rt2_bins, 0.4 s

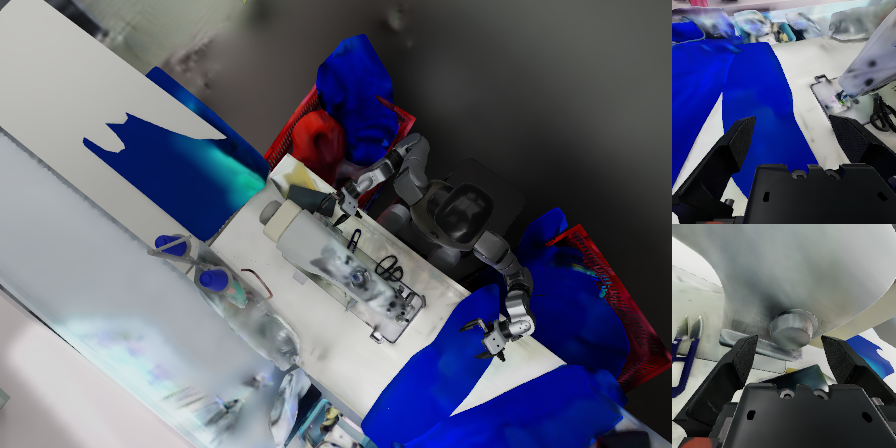R 186 -291 119, 93 -17 -33, 2 -87 49, 70. L 232 281 166, 73 -32 -60, -35 -93 6, 82. Camera 373 -112 1451, -14 -11 -98, -62 79 0

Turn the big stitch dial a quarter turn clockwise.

0 136 125 126 126 128 128 40 128 128 128 128 128 128 0
